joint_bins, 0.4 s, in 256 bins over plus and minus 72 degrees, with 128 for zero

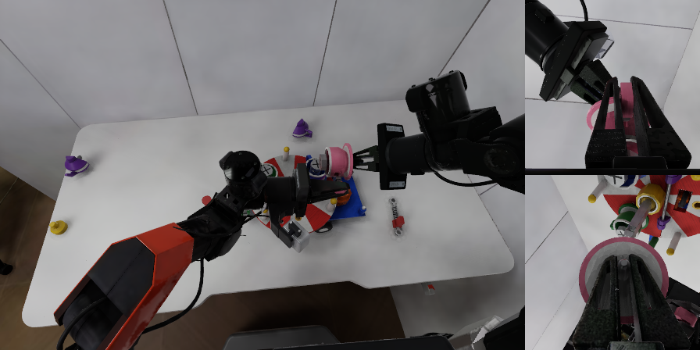R joints 23 101 -110 59 14 115, 338 -140 263, 45 42 -79, -88 6 -47, 7. L joints -42 116 -69 -51 -51 84, 283 -93 264, -6 -100 4, -9 -3 -100, 8. Camera 73 61 688, 51 -5 -86, -9 -100 0

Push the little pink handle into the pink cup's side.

128 128 128 128 128 128 0 128 128 128 128 128 128 0
